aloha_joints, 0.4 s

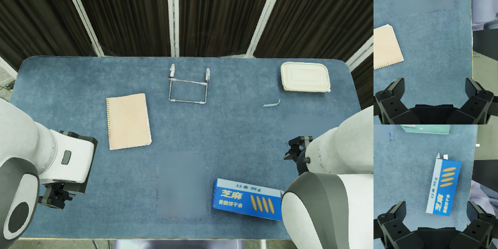R joints 1 -37 1 -152 0 114 45, 344 -242 294, -2 -1 -100, -100 -3 2, 85. L joints -1 -38 0 -152 1 113 49, 340 247 306, 0 2 -100, -100 10 1, 85. Camera 255 14 849, 36 -2 -93, 1 -100 2
[-0.014, -0.672, -0.005, -2.647, 0.016, 1.971, 0.857, 1.00, 0.017, -0.642, 0.009, -2.655, -0.003, 1.997, 0.781, 1.00]

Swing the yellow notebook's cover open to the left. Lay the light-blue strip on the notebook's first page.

[-0.128, -0.139, -0.064, -2.331, 0.115, 1.965, 1.126, 0.63, -0.001, -0.178, -0.037, -2.380, -0.018, 2.176, 0.689, 0.82]
